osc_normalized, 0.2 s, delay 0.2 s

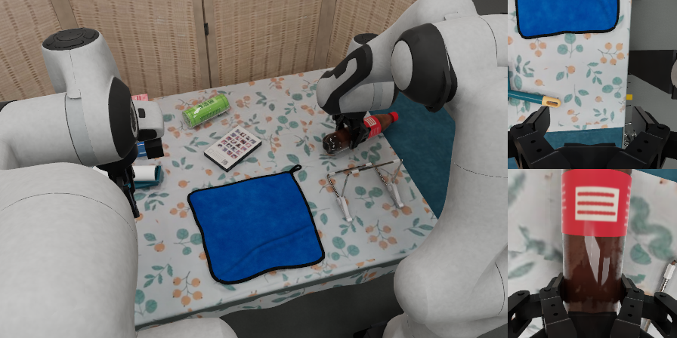R 569 -331 32, -1 -1 -100, -97 -26 1, 53. L 325 244 299, -3 -1 -100, -100 2 3, 85. Camera -182 154 954, 60 -17 -78, -27 -96 0

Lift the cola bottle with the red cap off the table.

[-0.022, 0.041, 0.323, -0.007, -0.001, 0.031, 0.68, 0.000, 0.000, 0.000, 0.000, 0.000, 0.000, -1.00]
